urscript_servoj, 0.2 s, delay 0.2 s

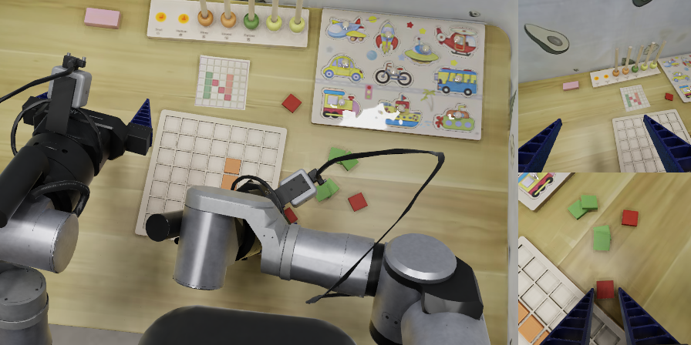R joints -59 -10 74 -82 -27 103 43, 334 -54 29, 33 -41 -85, -77 -64 1, 34. L joints -8 8 7 -138 14 82 93, 441 212 235, 82 -13 -56, -16 -99 0, 103. Camera 135 -28 1126, 24 2 -97, 10 -99 0
servoj([-1.0322, -0.1779, 1.2835, -1.4392, -0.4752, 1.8044, 0.7457]) # right
rq_move(172) # right
servoj([-0.1400, 0.1413, 0.1142, -2.4155, 0.2469, 1.4369, 1.6247]) # left
rq_move(0) # left

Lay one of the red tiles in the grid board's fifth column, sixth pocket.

servoj([-1.0303, -0.1743, 1.2935, -1.4187, -0.4703, 1.7829, 0.7439]) # right
rq_move(173) # right
